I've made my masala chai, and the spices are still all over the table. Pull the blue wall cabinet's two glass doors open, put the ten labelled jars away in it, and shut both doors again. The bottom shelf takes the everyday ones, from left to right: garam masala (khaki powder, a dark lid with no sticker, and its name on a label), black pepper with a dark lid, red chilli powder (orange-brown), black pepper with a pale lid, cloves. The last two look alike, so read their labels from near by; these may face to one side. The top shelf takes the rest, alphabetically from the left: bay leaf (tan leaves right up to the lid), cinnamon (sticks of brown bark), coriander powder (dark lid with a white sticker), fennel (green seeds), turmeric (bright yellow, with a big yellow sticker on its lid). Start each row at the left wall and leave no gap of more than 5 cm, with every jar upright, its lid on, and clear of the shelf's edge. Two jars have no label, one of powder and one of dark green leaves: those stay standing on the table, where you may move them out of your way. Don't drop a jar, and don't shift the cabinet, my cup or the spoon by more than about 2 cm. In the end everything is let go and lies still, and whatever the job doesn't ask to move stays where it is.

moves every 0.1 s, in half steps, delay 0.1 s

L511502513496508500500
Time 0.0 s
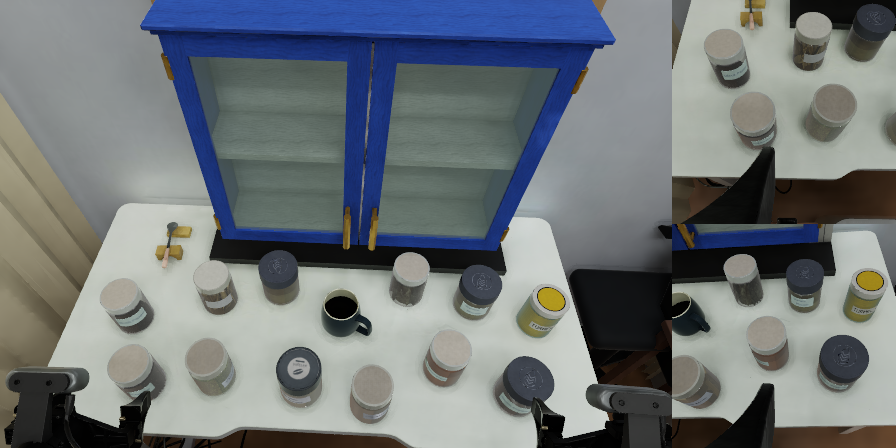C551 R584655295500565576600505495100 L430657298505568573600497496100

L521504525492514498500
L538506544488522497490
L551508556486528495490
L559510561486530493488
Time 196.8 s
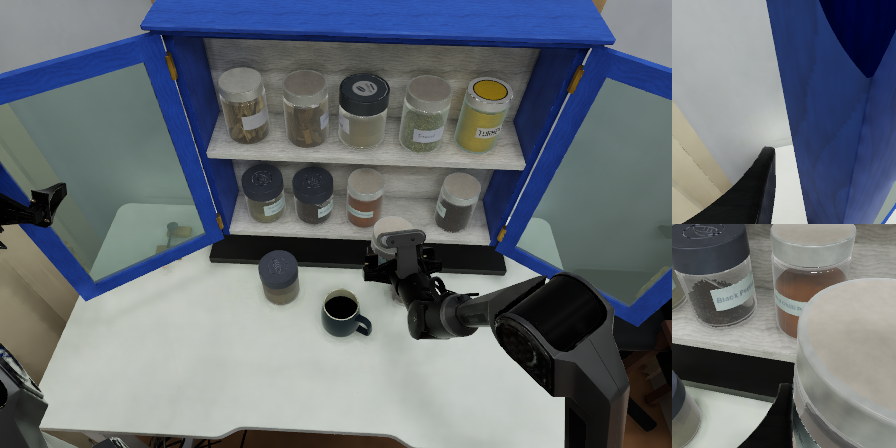C551 R535684381485541590599502515080 L388630371513539591597513481099

R559506559506520498490
R547510570504516498490
R530516577502510498490
R518520579
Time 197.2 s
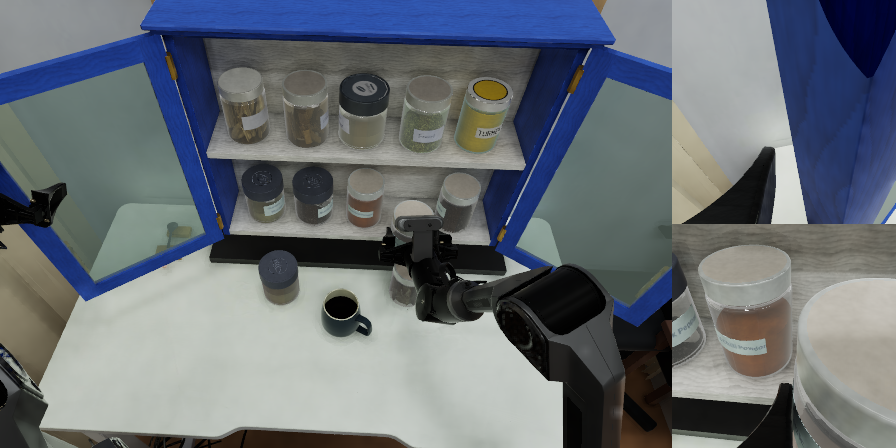C551 R544683392495536593600502505080 L388630371513539591597513481099

R508528576
R501532570494498496490
R496530546494496496490
R496530538494496496490
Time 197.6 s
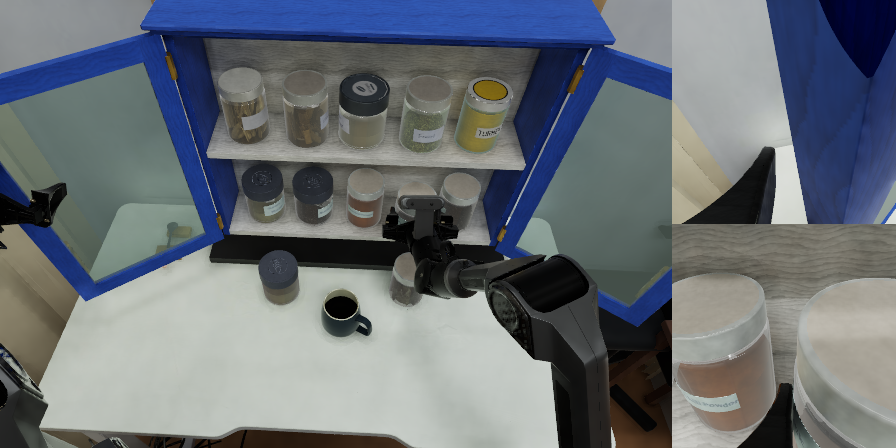C551 R546684404497535593600502502080 L388630371513539591597513481099

R496528536494496496490
R496526532496496496490
R497526528496496496490
R495528524494496496490
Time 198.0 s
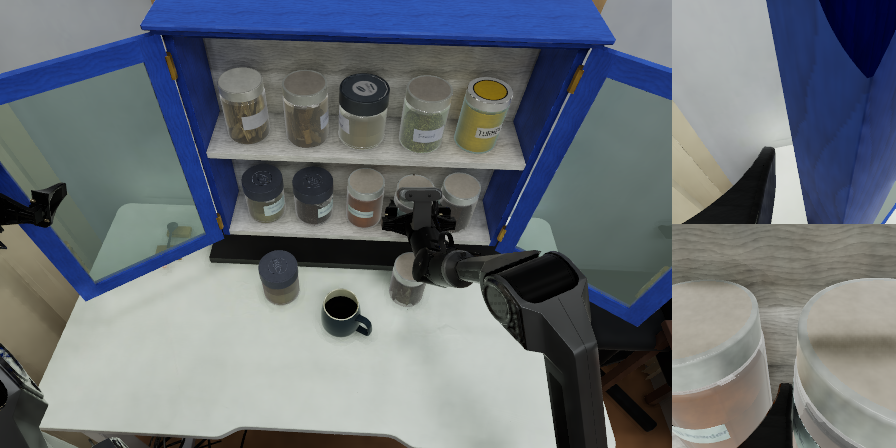C551 R546686410497535594600502502080 L388630371513539591597513481099

R495528522494496496490
R495524518494496498490
R497524516496496498490
R497524516496496498490
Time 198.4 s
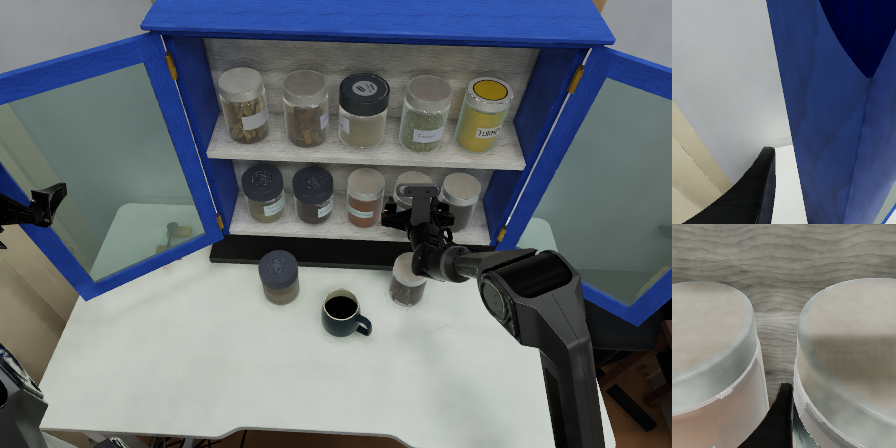C551 R546687413497536593600501503080 L388630371513539591597513481099

R495524516496496498490
R495524516494498498490
R494522510494498498490
R496520504494498498490
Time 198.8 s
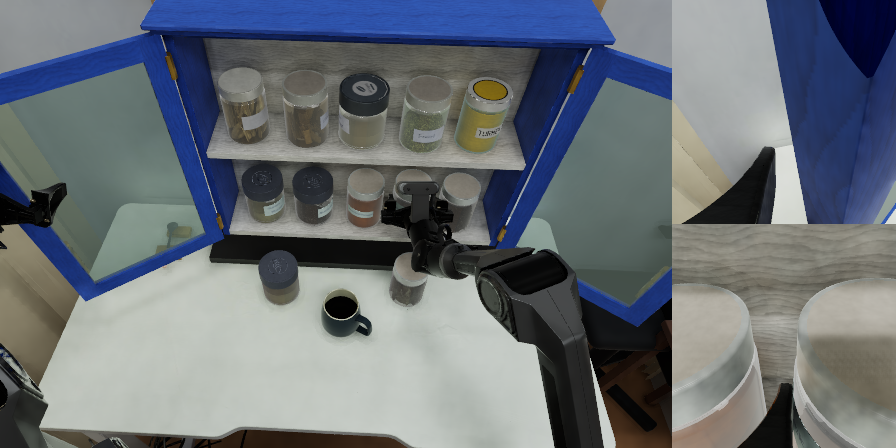C551 R546688415496535593600501504080 L388630371513539591597513481099

R498520500
R498520500
R498520500
R498520500
R500516500
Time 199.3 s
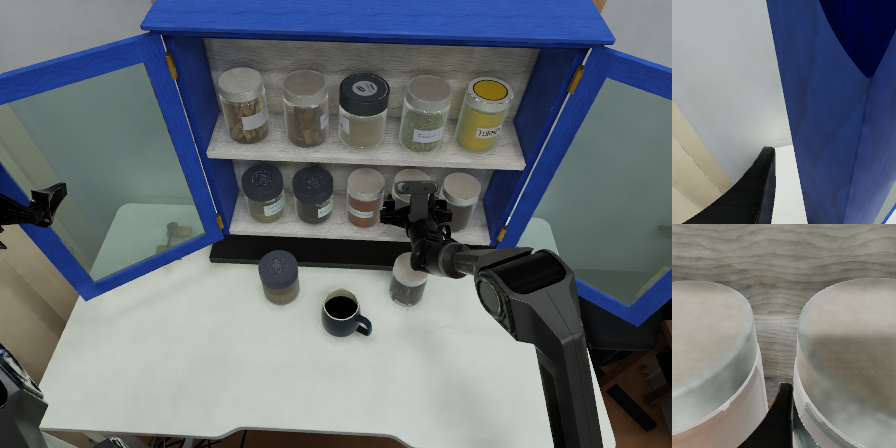C551 R545689415496537593600501504080 L388630371513539591597513481099

R500510500
R500506500
R500506498
R500506498
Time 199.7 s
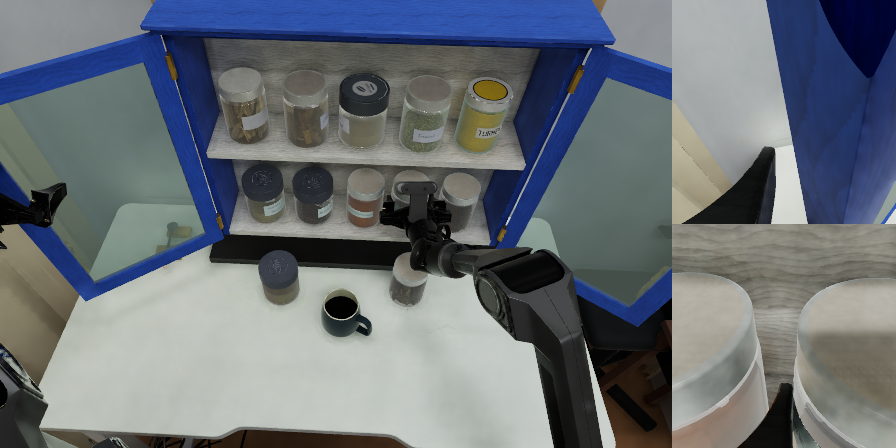C551 R545690416496537593600501504080 L388630371513539591597513481099

R500506498
R500506498
R500504498
R500504498
R500504498
R500504498
R500504498
hold
hold
R500504500
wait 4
L517498475500494500500
L532496452500486498500
L534494448500484498500
L537496446500486498500
L547500442500490500500
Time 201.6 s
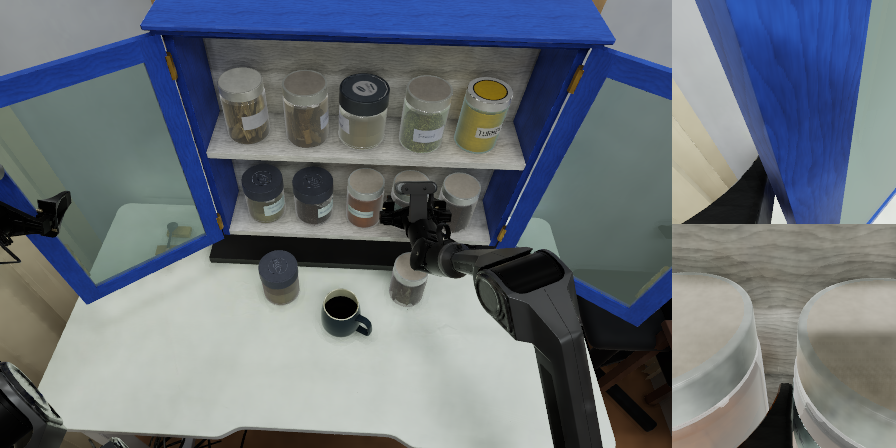C551 R545690416496537593600501504080 L393629364505539592599513489100

L555502437498494500500
L561504439498498502500
L565506441496502504500
R500502498500500500514 L569510445496504508500
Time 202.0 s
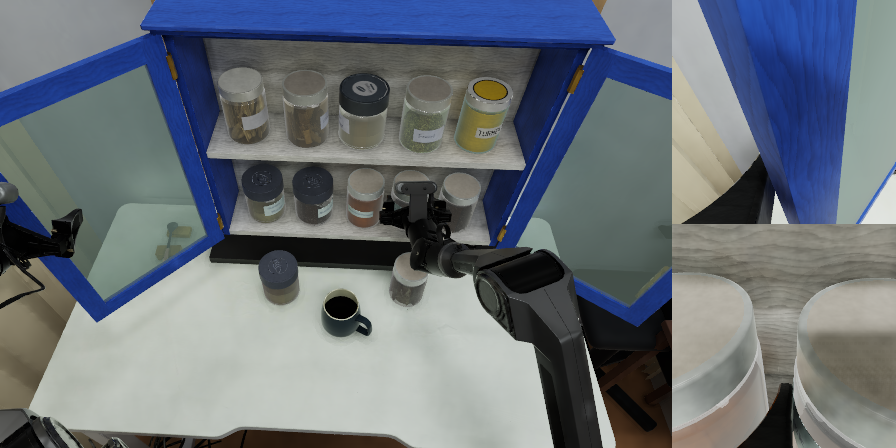C551 R545690416496537593600501504080 L401629354501539592599514493100

R500502498500500500510 L574512448494506510500
R500502498500500500508 L574518452493510516500
R500492500 L574522454491512520500
R497486488 L572528456487516527500
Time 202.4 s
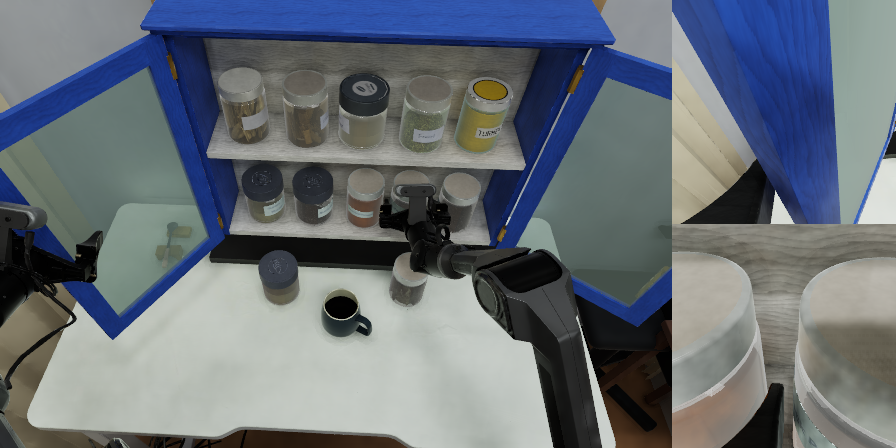C551 R545692415496539592600500505090 L412630345498540591597523492100

R493486476504498500500 L568532459486518533500
R492484466 L556530463485516531500
R492474464508498502500 L545528470485514527500
R490466458510498502500 L533524476487510521500
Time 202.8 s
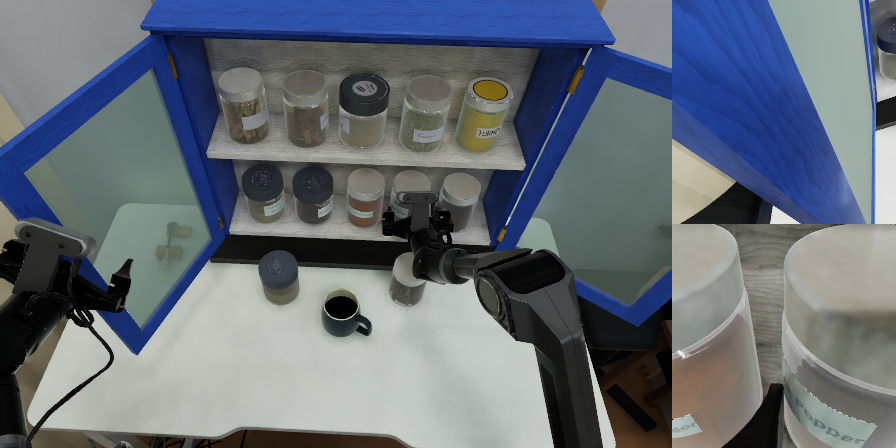C551 R547695411497542591600500504090 L422633339500545589591537481100

R488466453508498502500 L523520481489506515500
R485464441508498502500 L519518483490504510500
R485464431508498502500 L519518485492504510500
R492458426506500504500 L521516485492506510500
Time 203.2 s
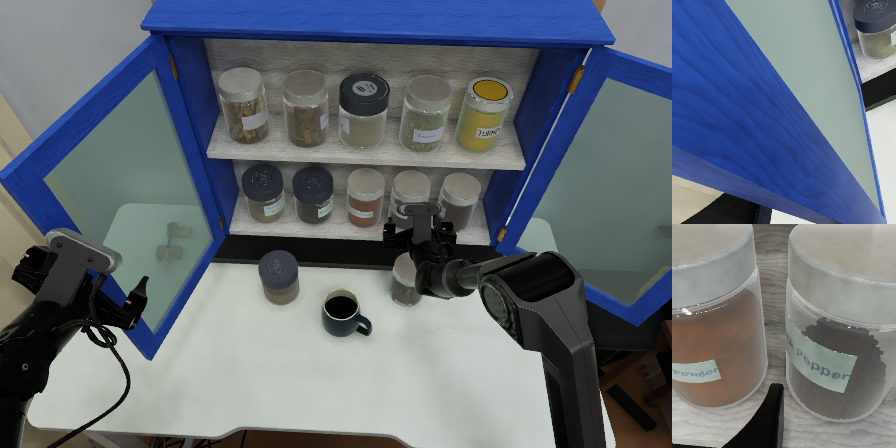C551 R546693400496542591600499505090 L428636336501550586586544473100

R500452426504502504500 L523516483492508510500
R517444435500506506500 L531520476489514513500
R529438443498508508500 L541526472485520515500
R542434450494510510500 L547530470483528517500
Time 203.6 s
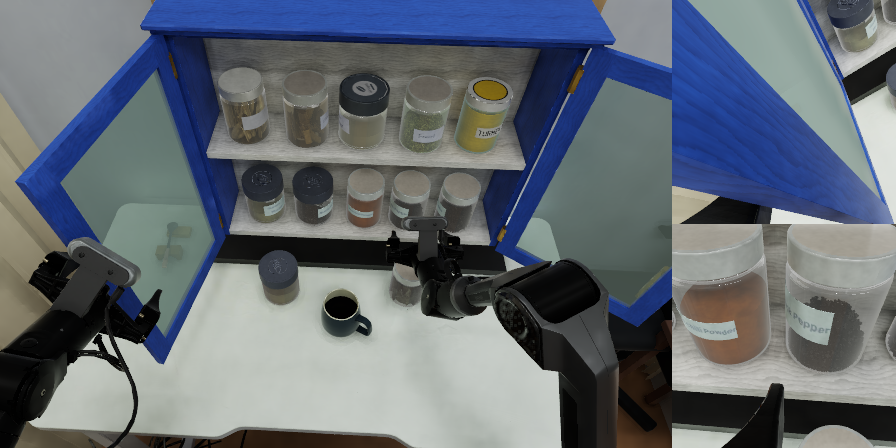C551 R548687389497543590600501502090 L435638332507555583580547462100

R548438452488510511500 L547530470485530517500
R538456466490508508500 L533520478489522513500
R542458468490510510500 L539520480490524508500
R548454464491510512500 L547522482490526506500
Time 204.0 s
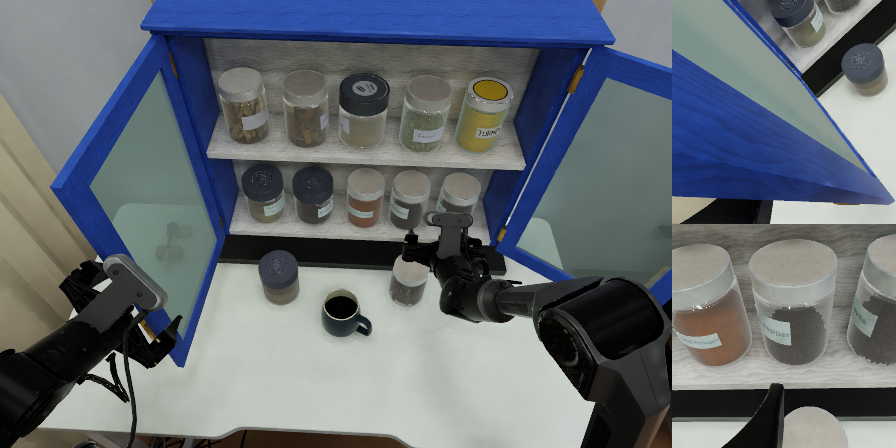C551 R555679382500548588600507497090 L442641328516561578569549447100

R541458470492508510500 L541518486492524506500
R544456468495508512500 L547522488490526504500
R548452464495508514500 L554526489488532503500
R540458468495508512500 L548524492490528502500
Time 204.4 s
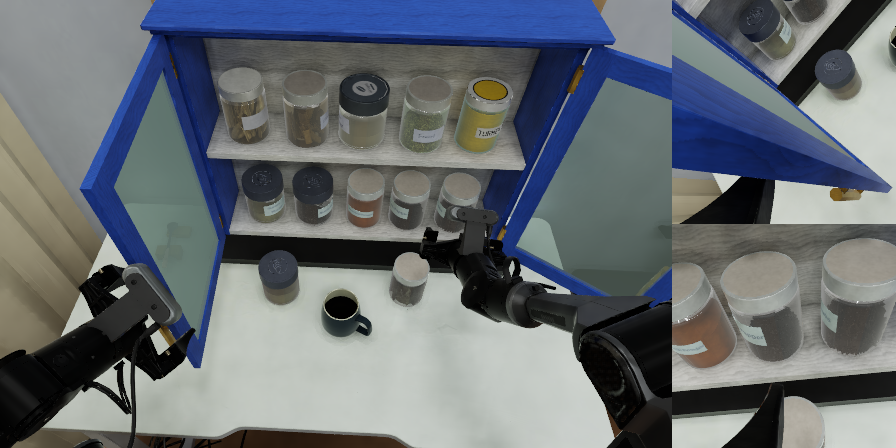C551 R563672377501552585599514491090 L449644325526564572559548435100

R542456468497508512500 L558518495492532500500
R548454464497510516500 L564516499490534500500
R540460468497508514500 L554512501492530502500
R542458466499506514500 L559504509494534504500
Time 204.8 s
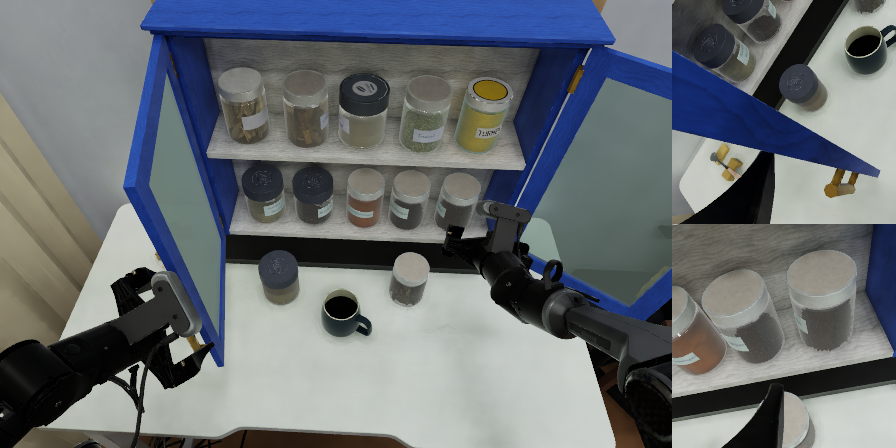C551 R570665372501555584596522484090 L457647323538569562546544423100

R546454462499508516500 L565492515496536504500
R537464470500506510500 L553488515500530504500
R539464470502504508500 L555486521502530504500
R544462468502502506500 L561484529502532506500
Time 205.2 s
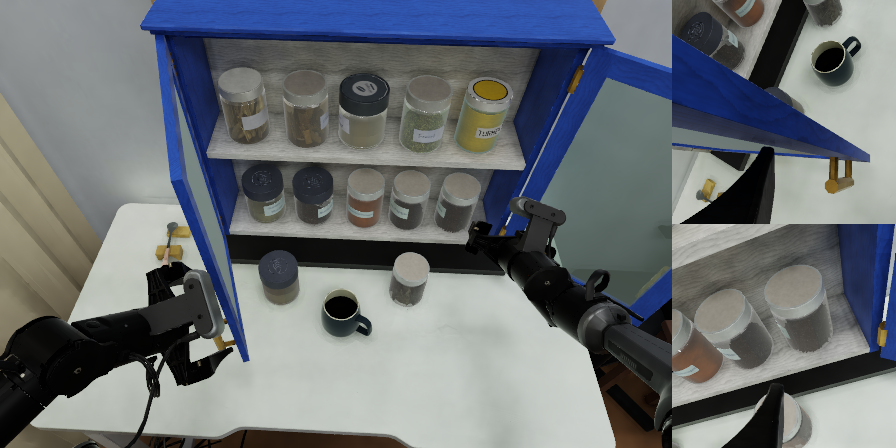C551 R577660368501555583594529480090 L465647324546571553531543415100

R556458461502502500505 L572478541504534506500
R560456459504500496505 L576472546508532504500
R562460459501496488500 L575464552514526499495
R564464461501494482500 L573458559516524497495
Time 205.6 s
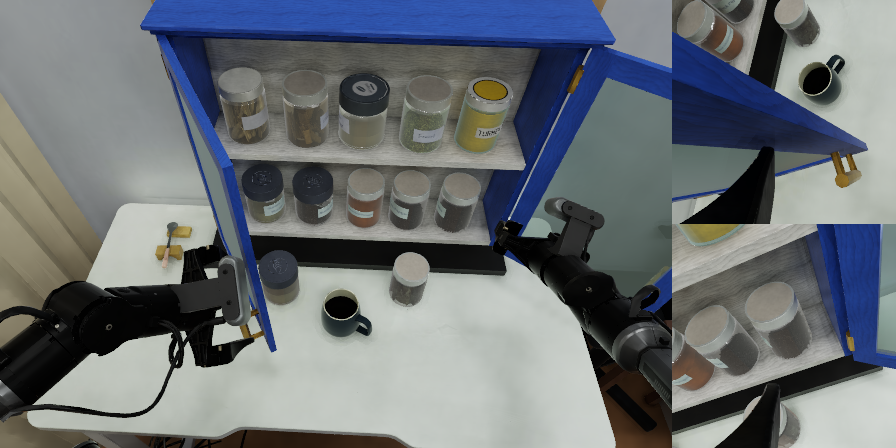C551 R588653362503554584593530478094 L476645330552573544514544411098

R564466461501492476500 L569452563518518493492
R566466461501492474500 L567450565518514491494
R566466461501494474500 L565450567515506489490
R564466461499494472500 L563450569513502487492
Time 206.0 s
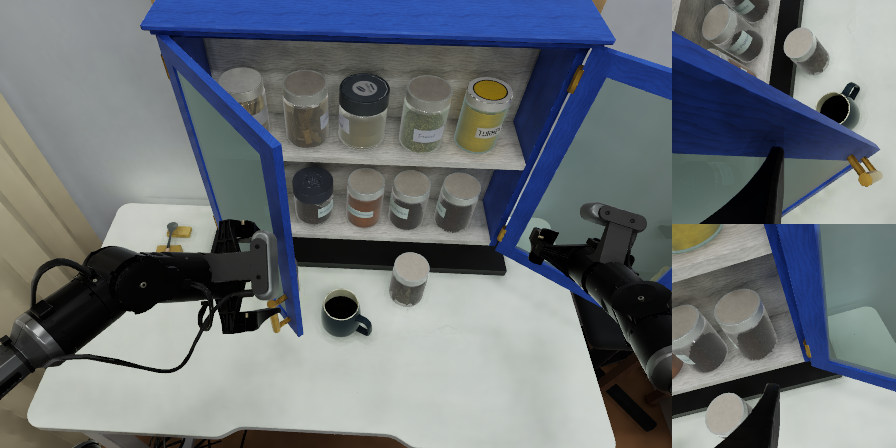C551 R600649355508554584596517480094 L486640339557569544506550413087

R564466459499494472505 L560452571513496487485
R566466459497492470505 L558452573513494485489
R566470457494492468500 L556456575513492485484
R564472457492490468500 L552458580513492485489
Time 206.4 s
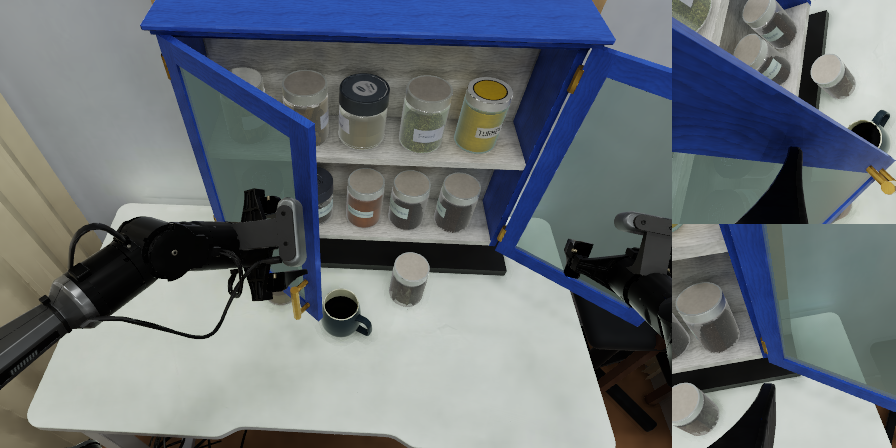C551 R612646349514555582598504481099 L495635349561563548510553416068

R562472453491490470500 L550464584513490487485
R562472451487490471500 L548468586513490487490
R562472451487488477500 L544470588515490489487
R562472453487488481500 L540474590518490491491
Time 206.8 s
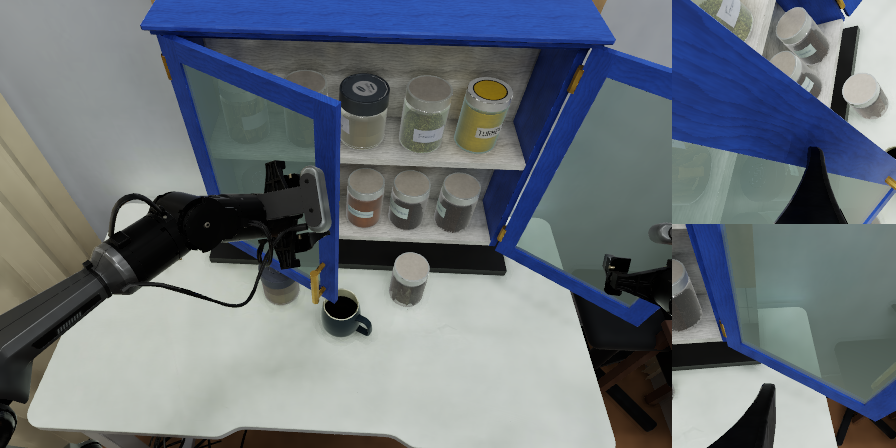C551 R623642341519558579598489485099 L502632361562558553517557419050

R565472473494484490500 L536476590518490493491
R566474491496480500500 L535478592518490493495
R565470513504478508500 L531482595516490495500
R559466529513478513500 L527486597516490497500
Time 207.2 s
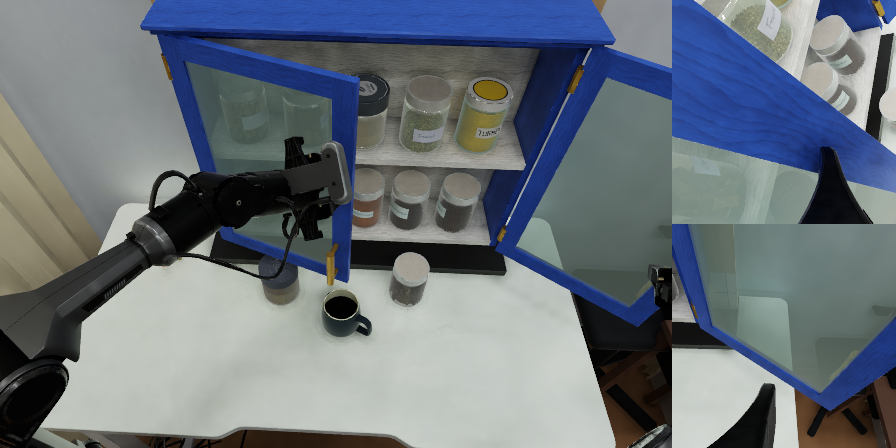C551 R636638338514560579599486493099 L509630373561553559521562424041

R552470546519478513500 L521492593514492497500
R547474556523478513500 L514496589512492499500
R531488563518482509500 L508498576510494500500
R519498561514486505500 L503498560508494500500
